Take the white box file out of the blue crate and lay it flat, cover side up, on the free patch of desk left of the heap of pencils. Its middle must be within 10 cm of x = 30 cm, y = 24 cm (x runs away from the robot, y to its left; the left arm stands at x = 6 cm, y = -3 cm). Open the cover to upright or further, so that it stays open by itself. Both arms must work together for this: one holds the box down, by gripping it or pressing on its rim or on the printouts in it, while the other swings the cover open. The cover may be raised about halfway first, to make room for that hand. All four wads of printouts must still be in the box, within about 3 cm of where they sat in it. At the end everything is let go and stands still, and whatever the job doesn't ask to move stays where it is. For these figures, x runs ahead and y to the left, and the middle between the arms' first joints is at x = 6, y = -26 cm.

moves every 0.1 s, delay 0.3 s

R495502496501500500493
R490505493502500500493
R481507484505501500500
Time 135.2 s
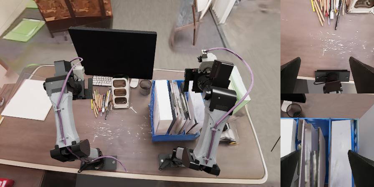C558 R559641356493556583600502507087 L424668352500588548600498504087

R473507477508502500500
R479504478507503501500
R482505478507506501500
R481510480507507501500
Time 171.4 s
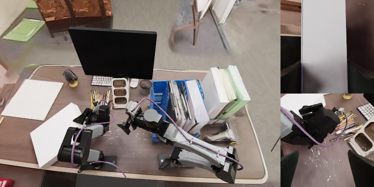C558 R473676327411519542543501590087 L400718339407518533524596514063

L503508499498498504490
L503508499498498504490
L502505499498498503490
L501503498499499502490
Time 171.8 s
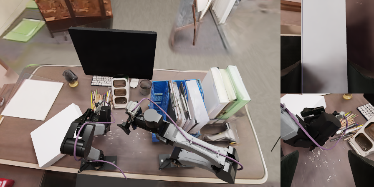C558 R473676327411519542543501590087 L401720340407516533521597512063

hold
hold
hold
hold
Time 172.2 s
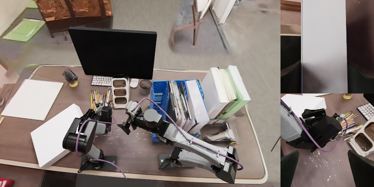C558 R473676327411519542543501590087 L401721339407515532520597512063

hold
hold
hold
hold
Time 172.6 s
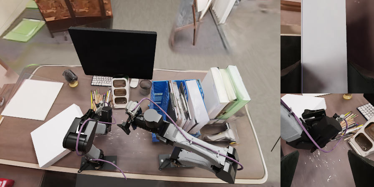C558 R473676327411519542543501590087 L401721339406515532519598511063

hold
hold
R500500500500500500460 L500499500500499501525
R500500500500500500460 L500499500500499501525
R500500500500500500460 L500498501500499501521
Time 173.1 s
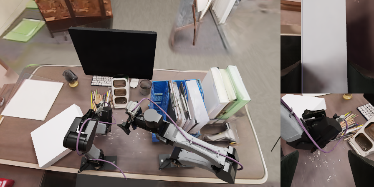C558 R473676327411519542543501590087 L401722339406515532519598511063

R500500500500500500460 L500498501
R500500500500500500461 L500498502
R500500500500500500482 L500498502
L500498502
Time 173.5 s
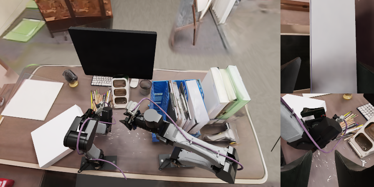C558 R473676327411519542543501590018 L401722339406514531518598510087

L500498502
L500499502
L500499502
L500499502
L502501503503500496500
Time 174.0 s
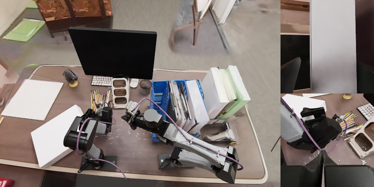C558 R473676327411519542543501590000 L401722339406514531518598511087

L503503504505501493500
L506510506513500486500
L510515509520501480500
L513522513524501477500
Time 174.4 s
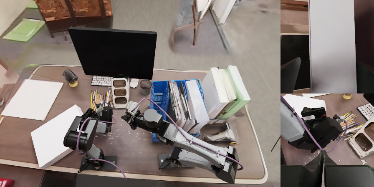C558 R473676327411519542543501590000 L401722339406515530518598506087

L515527515524501476500
L518516517520501480500
L520506517515501484500
L518488515515501483500
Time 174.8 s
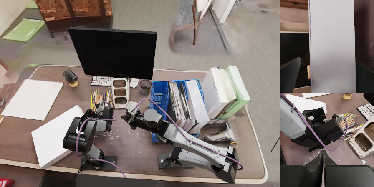C558 R473676327411519542543501590000 L403726340408524531531593519087

L514475512517500482500
R495503500500499498500 L508463508520499478500
R491506501499497496500 L504460506521499477500
R492506501499497497500 L503475504516500481500
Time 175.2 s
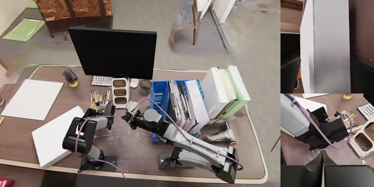C558 R473676327411519542543501590000 L406724342412533533542587526087

R483512501499493494500 L493494494504499481500
R473517501498489490500 L483506484494498480500
R464523501497486487500 L478509477490498478500
R463525499497484486500 L479509477489499478500
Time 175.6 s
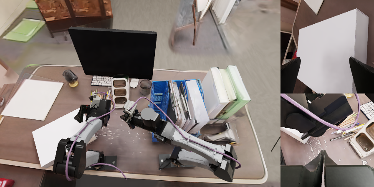C558 R470678328411523540541501591000 L405711343415539537552575541087

R472519498498486490500 L487511483490502481500
R472517497499486491500 L491513480491503480500
R469518497498485490500 L491513475491503478500
R472517497498487490500 L493511478493503480500
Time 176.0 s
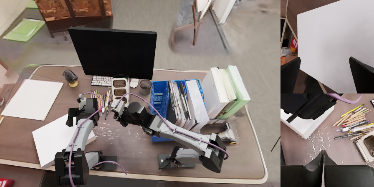C558 R459686330412537528530499595000 L395711332420555522559570540087

R471521495498485489500 L497510479496504479500
R468520495498484489500 L499511474497504477500
R470516495498486491500 L501510478499503479500
R471519495498486491500 L505510479502504477500
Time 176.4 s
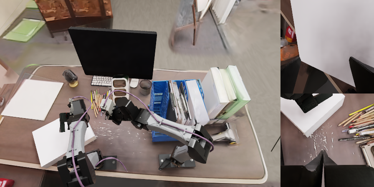C558 R450691331414548517519499598000 L390713322429569512568564536087

R471519494497485490500 L508511475504504475500
R475515495498487493500 L509509481506504478500
R481514494499489495500 L514508484511506478500
R486511493499490495500 L517509483514505477500
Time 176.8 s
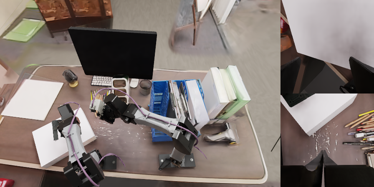C558 R440697332419558505507501600000 L387715308443582504577551538087

R489507493499492497500 L517507490513506482500
R493507492499494498500 L518506498518507485500
R498507491498496498500 L519506500520506486500
R499506491498497498500 L519505499520504487500
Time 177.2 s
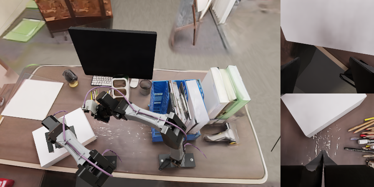C558 R435699333422562499499500600000 L389717297458591505582535545087

R499506492498497498500 L520506504522505489500
R499506492498497498500 L520506508522505491500
R499505494498498499500 L519505510522505493500
R499503496 L518507513520506494500
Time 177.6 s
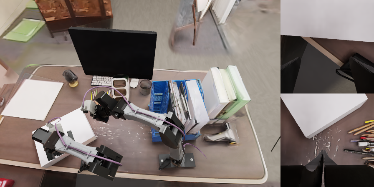C558 R434700332422563498498501600000 L392717291466593516583521552087

R500502498 L518507513522504496500
R500502499 L518506513524502498500
R500502499 L517504515524502499500
L514503518524503501500
